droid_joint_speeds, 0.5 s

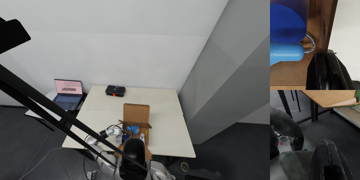R joints 33 -49 26 17 18 -59 29, 62 -151 -12, 53 77 -37, 82 -57 -1, 0. L joints -72 68 -63 -19 36 -31 -70, 283 126 89, 35 0 -94, 4 100 2, 2. Camera -79 -15 1034, 69 4 -72, 5 -100 0

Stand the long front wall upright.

[-0.01, 0.05, 0.00, 0.00, -0.07, 0.02, -0.04, 1.00, 0.00, 0.00, 0.00, 0.00, 0.00, 0.00, 0.00, 1.00]
